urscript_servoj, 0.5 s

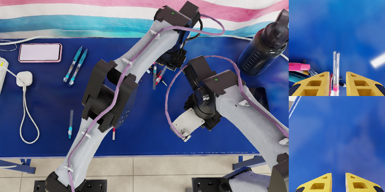R joints 23 82 51 -60 0 -108, 206 -144 63, -1 0 -100, 76 65 -1, 12. L joints -37 141 127 -73 0 -8, 391 -63 40, 4 -2 -100, -48 -88 0, 15. Camera 1 25 847, 33 -2 -94, -2 -100 1
servoj([0.3995, 1.4264, 0.8932, -1.0406, -0.0017, -1.8898]) # right
rq_move(222) # right
servoj([-0.6398, 2.4651, 2.2215, -1.2797, -0.0081, -0.1476]) # left
rq_move(213) # left

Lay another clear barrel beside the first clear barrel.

rq_move(227) # right
servoj([-0.6379, 2.4771, 2.2116, -1.2654, -0.0124, -0.1430]) # left
rq_move(214) # left
